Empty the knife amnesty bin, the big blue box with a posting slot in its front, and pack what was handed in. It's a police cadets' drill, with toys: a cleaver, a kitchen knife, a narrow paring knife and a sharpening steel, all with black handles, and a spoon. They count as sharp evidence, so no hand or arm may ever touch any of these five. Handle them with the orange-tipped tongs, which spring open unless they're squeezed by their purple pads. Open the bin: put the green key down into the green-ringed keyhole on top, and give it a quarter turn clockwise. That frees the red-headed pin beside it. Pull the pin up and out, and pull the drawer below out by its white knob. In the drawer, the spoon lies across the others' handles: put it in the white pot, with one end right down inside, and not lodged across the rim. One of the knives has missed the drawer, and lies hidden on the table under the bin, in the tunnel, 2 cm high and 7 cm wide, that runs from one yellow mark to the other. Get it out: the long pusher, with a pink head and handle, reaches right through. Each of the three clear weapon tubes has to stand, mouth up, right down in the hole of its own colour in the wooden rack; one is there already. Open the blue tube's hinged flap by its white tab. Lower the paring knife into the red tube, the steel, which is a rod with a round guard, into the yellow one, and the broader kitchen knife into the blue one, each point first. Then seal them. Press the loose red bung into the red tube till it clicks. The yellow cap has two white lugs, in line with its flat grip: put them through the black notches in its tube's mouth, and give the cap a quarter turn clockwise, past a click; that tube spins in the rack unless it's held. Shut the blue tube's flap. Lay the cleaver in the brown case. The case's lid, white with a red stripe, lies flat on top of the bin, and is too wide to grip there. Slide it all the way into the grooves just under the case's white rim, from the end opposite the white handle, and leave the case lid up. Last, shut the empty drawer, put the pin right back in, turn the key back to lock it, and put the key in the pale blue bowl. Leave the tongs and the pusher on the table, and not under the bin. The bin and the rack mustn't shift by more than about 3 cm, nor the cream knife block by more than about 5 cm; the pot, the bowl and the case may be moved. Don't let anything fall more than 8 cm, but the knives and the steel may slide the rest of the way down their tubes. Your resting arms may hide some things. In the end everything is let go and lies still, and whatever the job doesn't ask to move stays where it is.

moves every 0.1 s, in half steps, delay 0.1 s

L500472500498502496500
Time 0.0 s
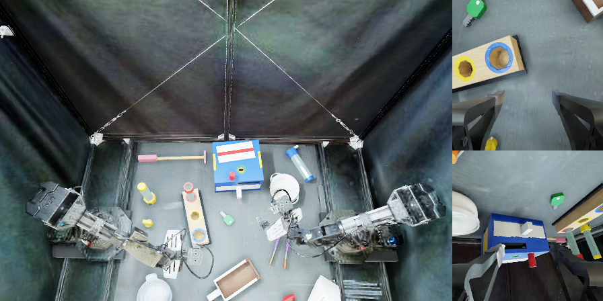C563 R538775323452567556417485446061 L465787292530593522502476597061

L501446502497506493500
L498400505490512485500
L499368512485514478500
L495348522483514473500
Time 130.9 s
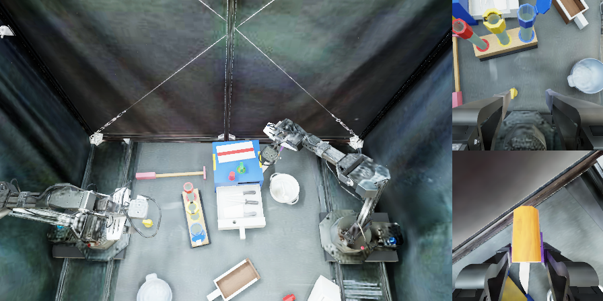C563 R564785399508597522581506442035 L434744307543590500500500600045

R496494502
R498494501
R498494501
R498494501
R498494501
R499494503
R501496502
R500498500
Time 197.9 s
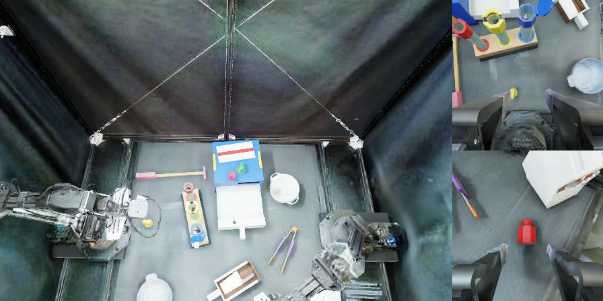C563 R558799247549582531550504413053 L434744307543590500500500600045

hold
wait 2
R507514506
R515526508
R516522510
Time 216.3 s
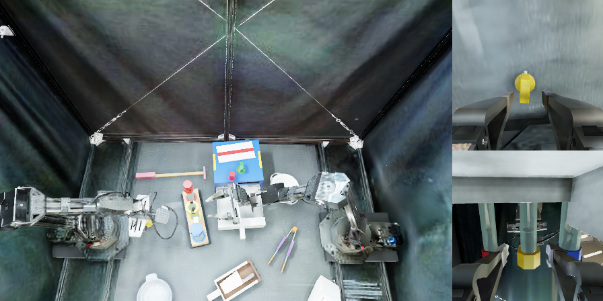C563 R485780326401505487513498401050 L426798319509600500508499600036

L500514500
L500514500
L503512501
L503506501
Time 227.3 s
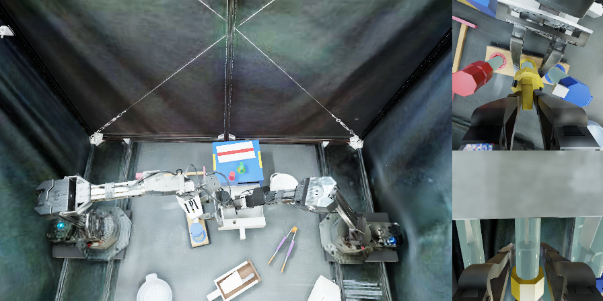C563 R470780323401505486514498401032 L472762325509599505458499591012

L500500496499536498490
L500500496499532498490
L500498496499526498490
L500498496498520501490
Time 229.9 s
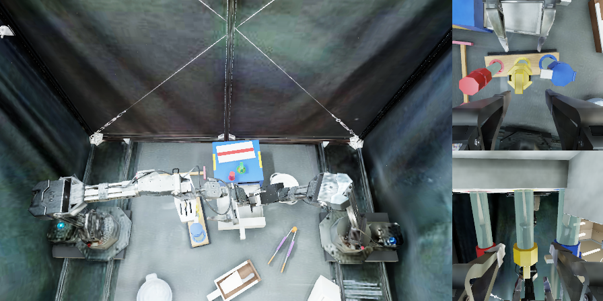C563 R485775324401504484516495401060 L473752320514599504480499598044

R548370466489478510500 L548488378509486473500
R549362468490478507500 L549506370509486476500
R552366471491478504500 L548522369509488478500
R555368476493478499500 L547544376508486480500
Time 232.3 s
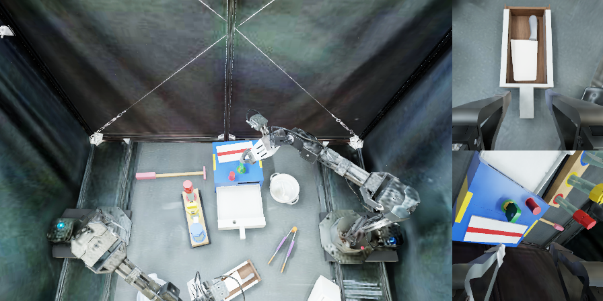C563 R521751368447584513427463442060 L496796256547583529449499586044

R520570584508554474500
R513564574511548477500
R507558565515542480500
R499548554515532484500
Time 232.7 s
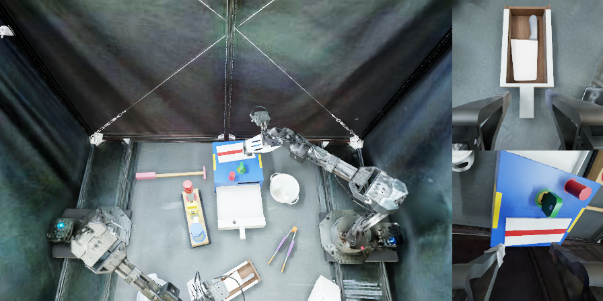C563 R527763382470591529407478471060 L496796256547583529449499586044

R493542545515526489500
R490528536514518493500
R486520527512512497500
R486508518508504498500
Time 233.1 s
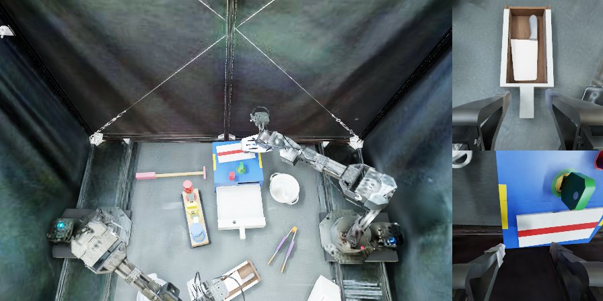C563 R529771388482591538402487487060 L496796256547583529449499586044

R485502514
R485498511
R486500509
R486498509
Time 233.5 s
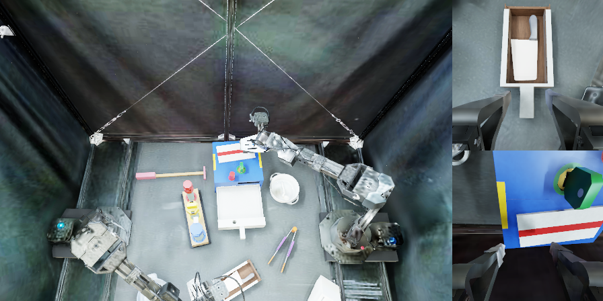C563 R529772389484590540401488488060 L496796256547583529449499586044

R486498509
R489498505
R493500503
R496500502
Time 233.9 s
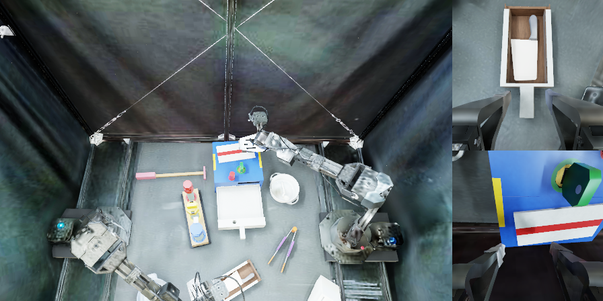C563 R528772390483590541402488488060 L496796256547583529449499586044

hold
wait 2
L500514500
L500528500
L498526501
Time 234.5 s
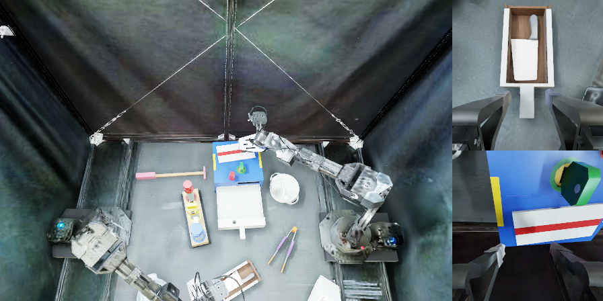C563 R527771390483590541402487487060 L496797256547583529449499586044

L499526498
L500524500
L500524500
L497520499
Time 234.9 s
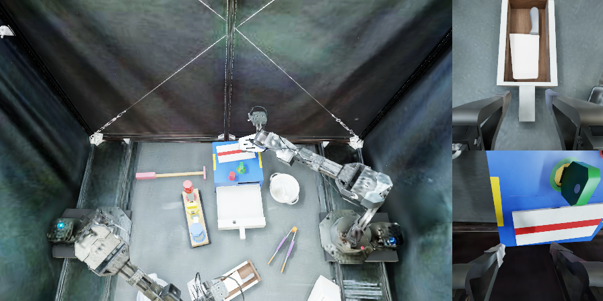C563 R527771390483590541402487487060 L496802256547583529448499586044

L498518501
L500516500
L500516500
L498516501
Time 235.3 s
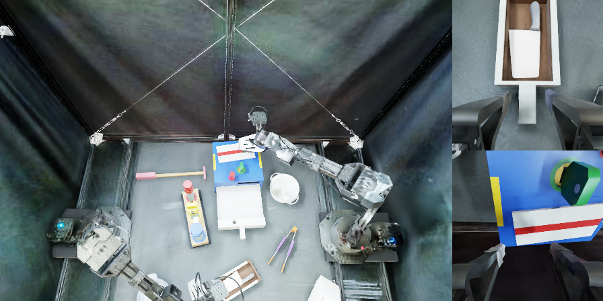C563 R527771390483590541402487487060 L496804256547583529448499586044

L500516500
L500512500
L497506499
L497504499
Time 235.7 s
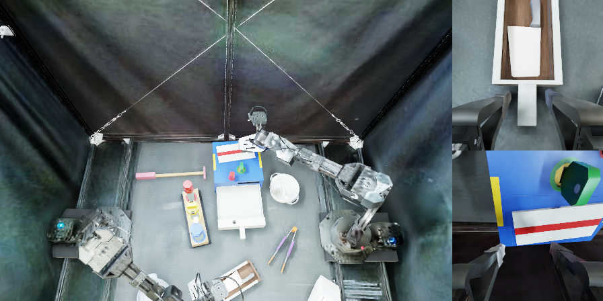C563 R527771390483590541402487487060 L496806256547583529449499586044

hold
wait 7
L500500500501500502460
L500498500498500501460
L502498499498500501470
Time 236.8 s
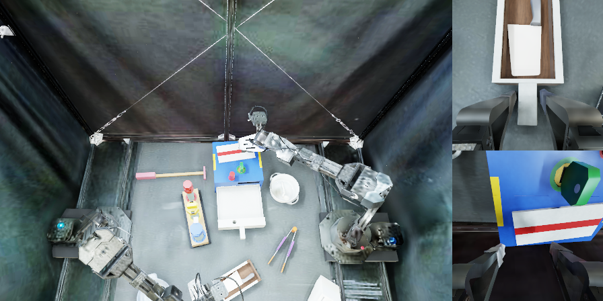C563 R527771390483590541402487487060 L495807256547583529448499586026

L502498499500500500479
L502498499500500500479
L502498499500500500479
R497514499 L502472499
R493526499 L502446499
R495532498 L502406499
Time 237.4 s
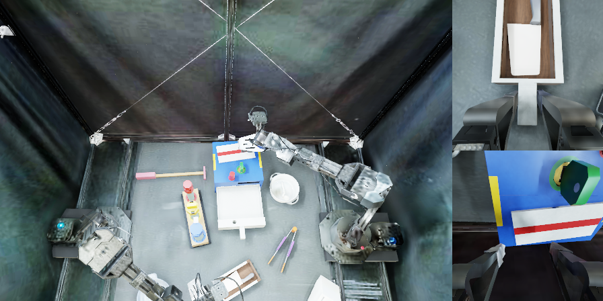C563 R527772390483589541402487487060 L495807256546584530449498586022

R497538495 L510370498497500493490
R500530491 L508344503496504491490
R503520492 L503332512497504493490
R506514493 L495330527495504494490
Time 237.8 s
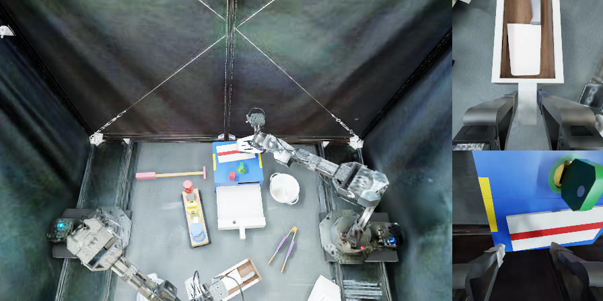C563 R525775391482589542402486487060 L494788257545584530451495587022

R505514491 L490334540495504494490
R505514491 L485342562495502494490
R505514491 L481348576495502494490
R504508494 L473360588497502493490
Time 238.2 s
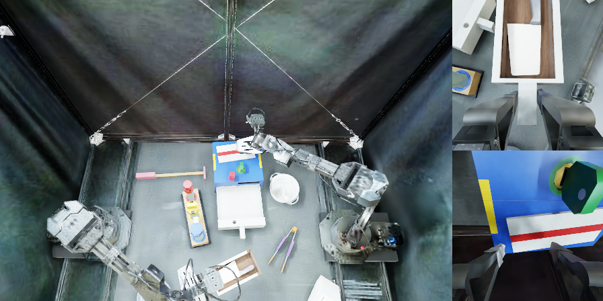C563 R525776391482589542402486487060 L490766262546585527455496589022

R503506496 L466368596497502493490
L458388608497502495490
L452406618498504496490
L447424627
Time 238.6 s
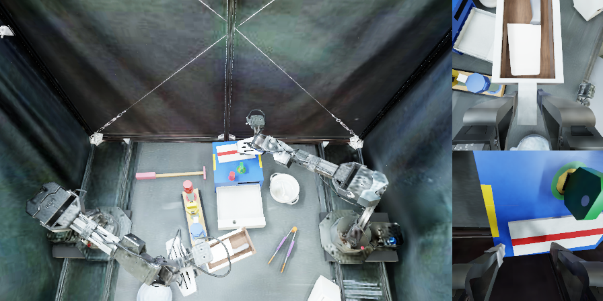C563 R526777390483590541402487487060 L483742280549584523460498592022

L445436630499502498490
L441452632499504498490
L440464635499504498490
L438480636
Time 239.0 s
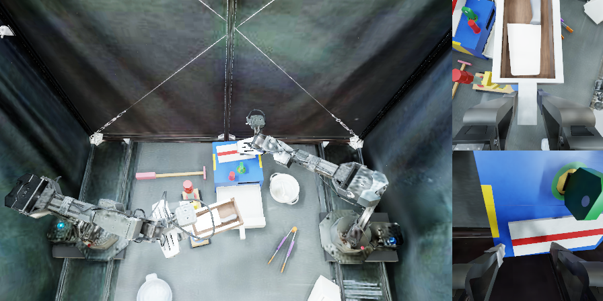C563 R526777390483590541402487487060 L472731302550584520465498594022

L440490635499502498490
L441506632497502499490
L441516632497502499490
L444530629497500499490
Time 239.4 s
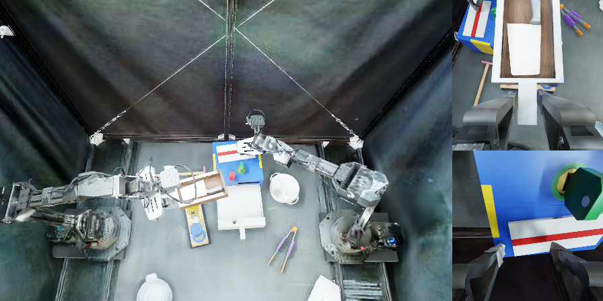C563 R526777390483590541402487487060 L460729325551584518470498595022

L445540626496500497490
L448556618495502498490
L449568617495502498490
L455584610495502498490
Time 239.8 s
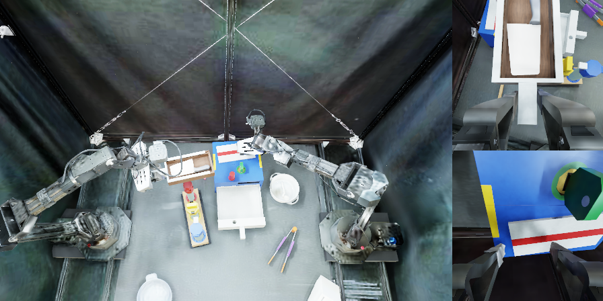C563 R526777390483590541402487487060 L451735345552584516474497597022

L459598604495500498490
L465614590495500498490
L469624579494502496490
L476630562494502496490
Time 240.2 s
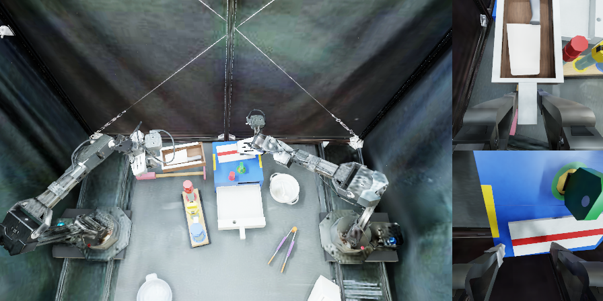C563 R526777390483590541402487487060 L442753364553584513480497598022

L481630549495500498490
L490616529495498498490
L495602518495498498490
L498574510495496498490
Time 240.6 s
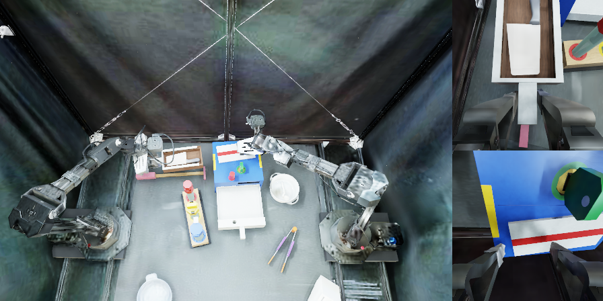C563 R526777390483590541402487487060 L439774372553584511484498599022

L499556507495496498490
L497534504495494498490
L498518501495494498490
L499510503497496499490
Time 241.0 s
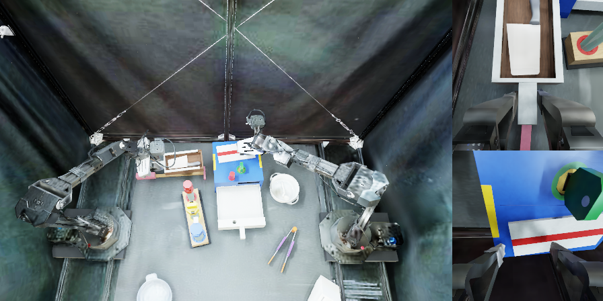C563 R526777390483590541402487487060 L439782373554584510484498599022

L499508503
L498508501496496497490
L498506501496496497490
L497506504
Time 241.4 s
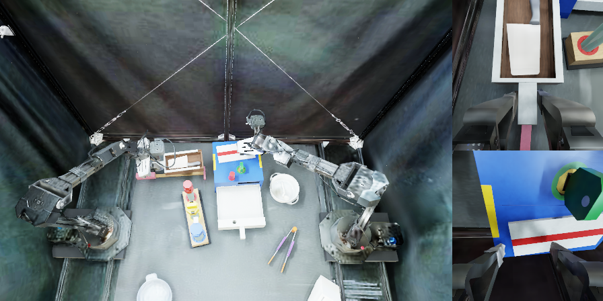C563 R526777390483590541402487487060 L439783373554583510484499599022

L498504501
hold
hold
hold
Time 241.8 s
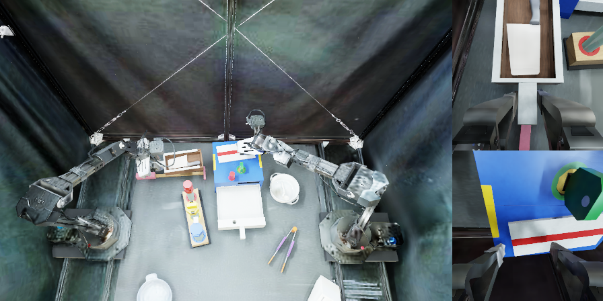C563 R526777390483590541402487487060 L438783373555583510482500598022

R500502500
R500506500
R500510500
R500514500
R500516500
R503514501
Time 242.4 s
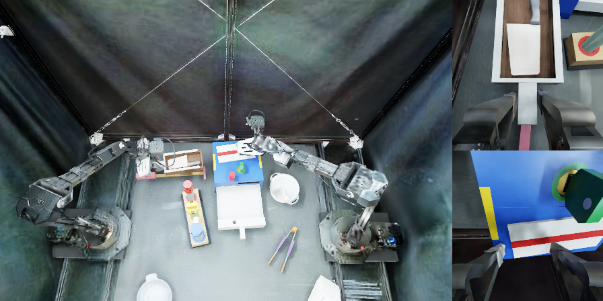C563 R526778390483589541402487487060 L438783373555583510482500598022

R503510501
R500500500
hold
R500498500
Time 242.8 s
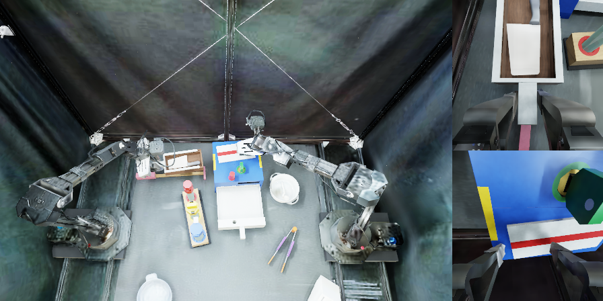C563 R526778390482589542402486487060 L438783373555583510482500598022

hold
hold
R484498499
R472498498
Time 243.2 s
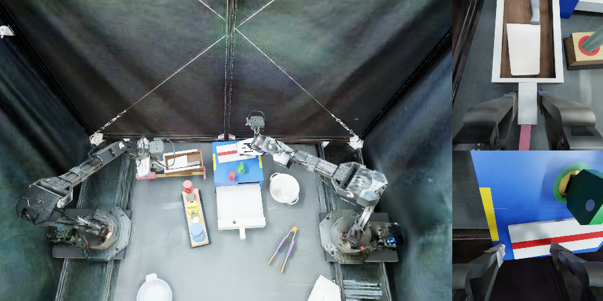C563 R526778390483590541402487488060 L438783373555583510482500598022

R462500494501498502500
R458498491
R458498491
R458500491
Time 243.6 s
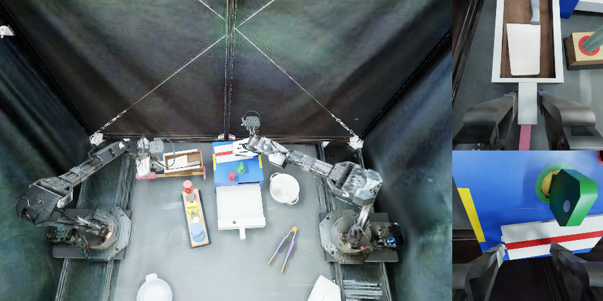C563 R521778389483590541402487487061 L438783373555583510482500598022

R471502494
R473500495
R473500495
R472500493
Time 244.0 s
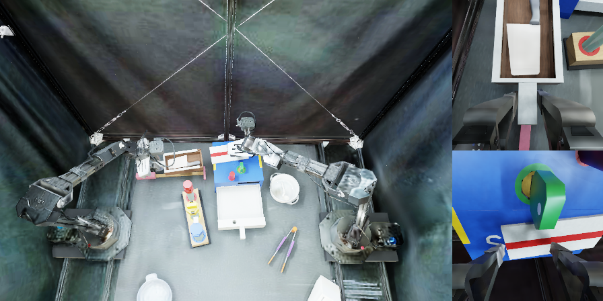C563 R516778389483589541402487487061 L438783373555583510482500598022

R479500492
R479500492
R477500493
R476500491
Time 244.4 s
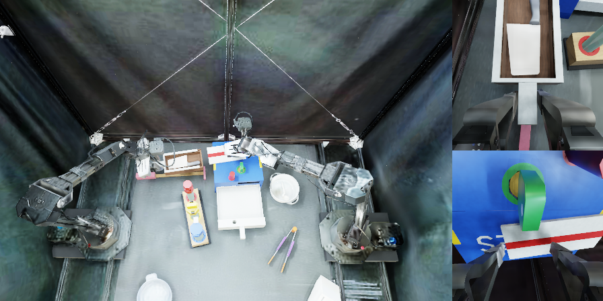C563 R514778388483589542402487487061 L438783373555583510482500598022

R476500491
R480500492
R486500493
R490500494
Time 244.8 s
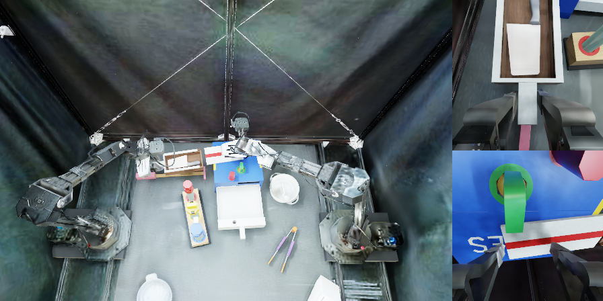C563 R512778388483589542402487487061 L438783373555583510482500598022

R491500495
R491500495
R491500495
R495500498
R496502497
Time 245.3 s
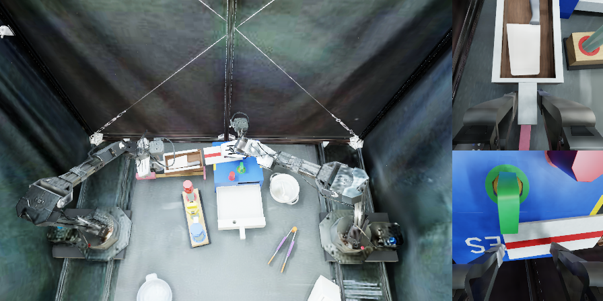C563 R511778388483589542402487487061 L438783373555583510482500598022

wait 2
L503500505
L506500508501498502490
L509498509
L511496508
L511492508
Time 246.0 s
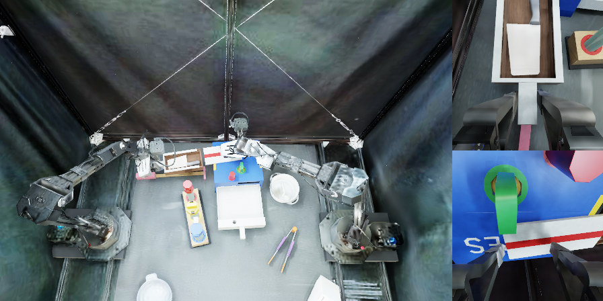C563 R510778388482589542402487487061 L438784373554584510481501598022

L512492506
L509492505
L510492506
L509492505
L508494503
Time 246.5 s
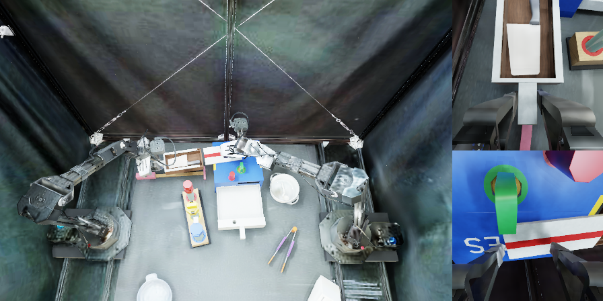C563 R510778388482589542402487487061 L439784374554584510481500598022

L505498502
L504498503
hold
hold
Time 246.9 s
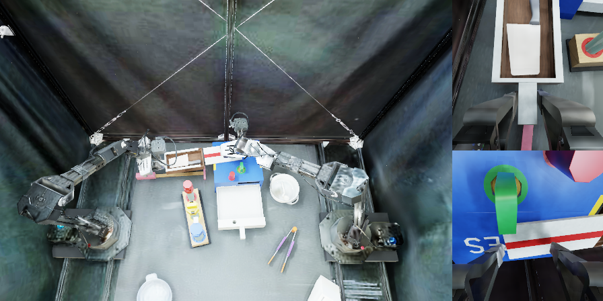C563 R510778388482589542402487487061 L439783374554584511481500598022

hold
R495500498
R488500497
R488498497
R490500498
R496498502
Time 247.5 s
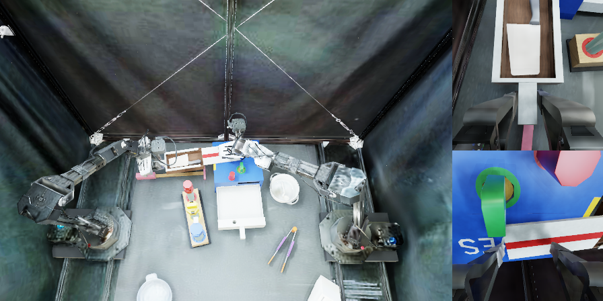C563 R508778387482589542402487486061 L439783374554584511481499598022

R498500501
R498500501 L499494498
R496500502 L500484500
R496500502 L498486501
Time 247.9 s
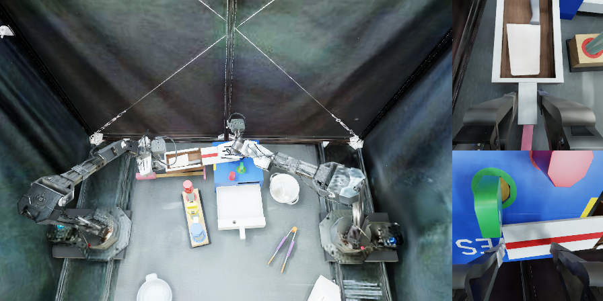C563 R508778387482589541402487486061 L439783374554584510481500598022

L500488500
R496500500 L500492500
R494500501 L500492500
R489500501 L498492501
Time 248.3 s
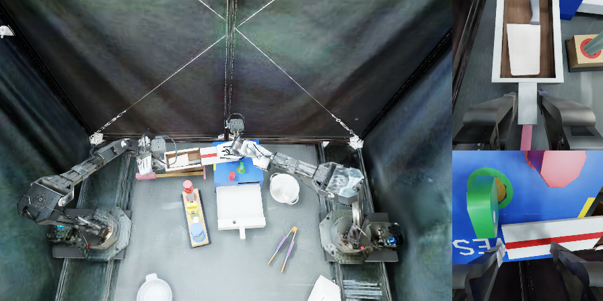C563 R507778387482589542402487486061 L439783374553584510481501598022

R487500500 L498492501
R488500499 L500494500
R489500501
R488500499
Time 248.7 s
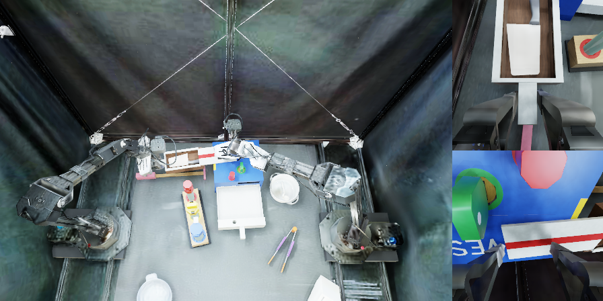C563 R504778386482589542402487486061 L439782374554584510481500598022

R489498501
R491500500
R496500502
hold
